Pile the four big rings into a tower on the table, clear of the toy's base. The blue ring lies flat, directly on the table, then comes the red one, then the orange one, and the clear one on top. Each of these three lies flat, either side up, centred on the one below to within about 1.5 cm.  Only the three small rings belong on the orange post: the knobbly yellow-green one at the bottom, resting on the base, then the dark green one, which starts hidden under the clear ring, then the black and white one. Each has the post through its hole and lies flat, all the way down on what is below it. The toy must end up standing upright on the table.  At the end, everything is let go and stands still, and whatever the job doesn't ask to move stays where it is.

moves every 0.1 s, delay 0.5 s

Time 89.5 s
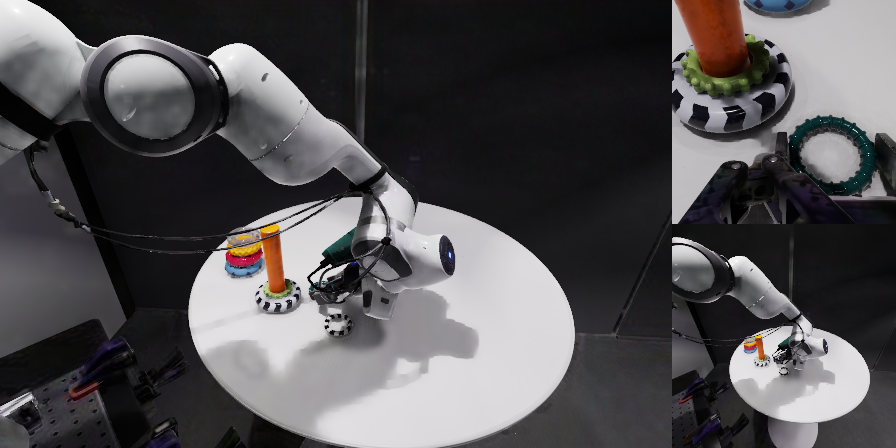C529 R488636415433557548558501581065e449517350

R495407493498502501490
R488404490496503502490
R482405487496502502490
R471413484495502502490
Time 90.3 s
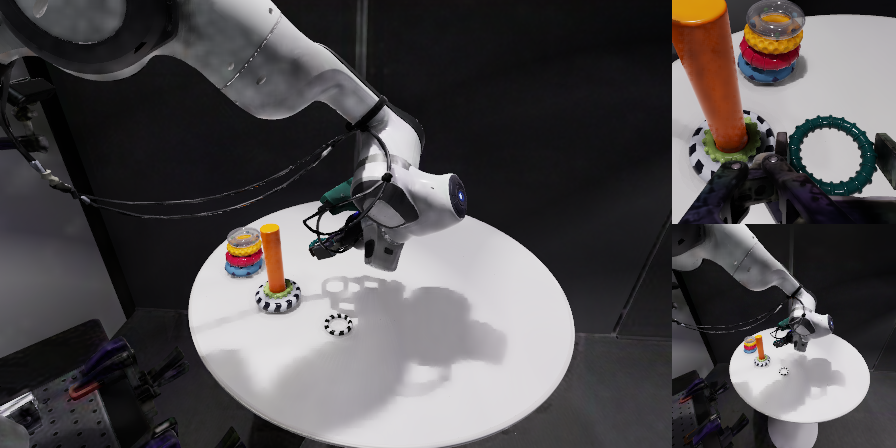C529 R489599417436556553561496579065e440493344

R450515479495501500490
R462528482495501500490
R473531486496500500490
R488520493
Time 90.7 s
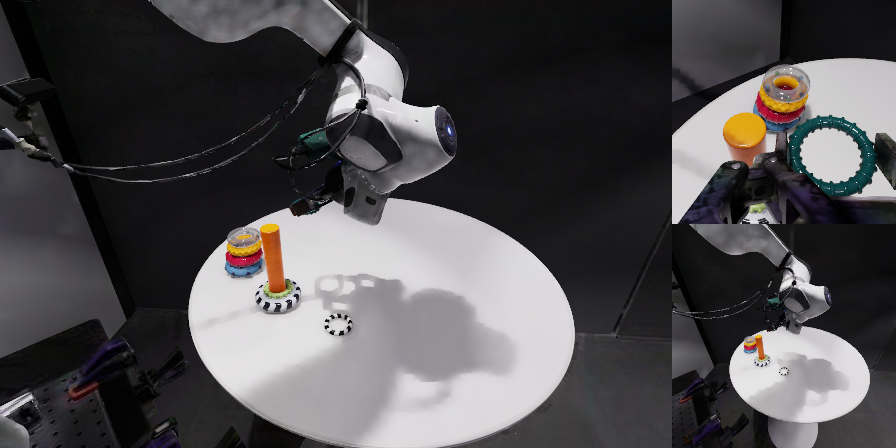C529 R477577414436555554563496578065e428477338

R499508499
R506500503
R509497505
R508496505
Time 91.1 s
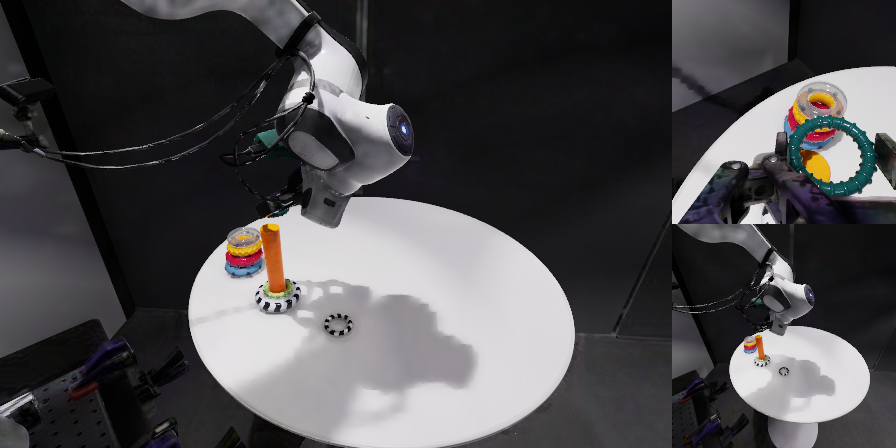C529 R463583409436556552563500577065e420470334

R507497504
R505498503
R503499502
hold
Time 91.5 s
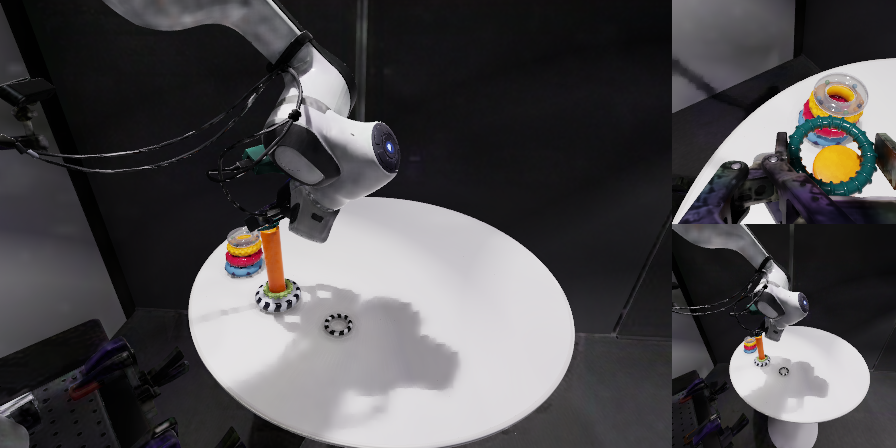C529 R461586408436557552564501577065e420470335

hold
hold
hold
hold
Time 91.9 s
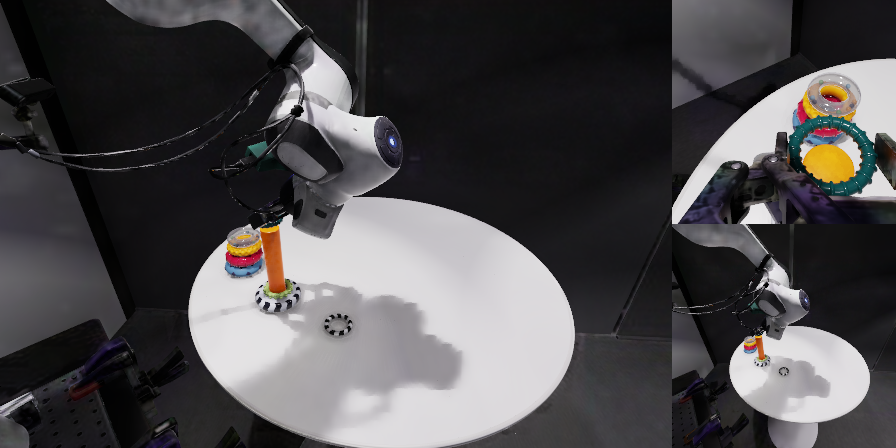C529 R462584409437557552563499577065e420470335

R500502499
R500502499
R501502499
hold
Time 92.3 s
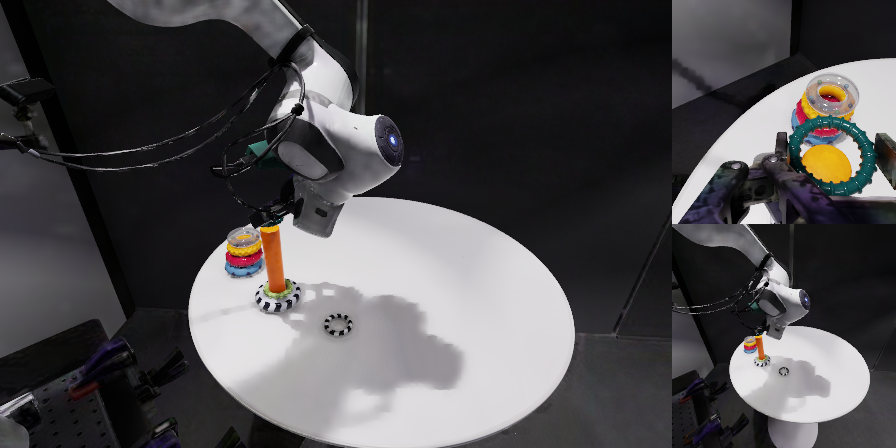C529 R462584409437557552564500577065e420470335

hold
hold
hold
hold
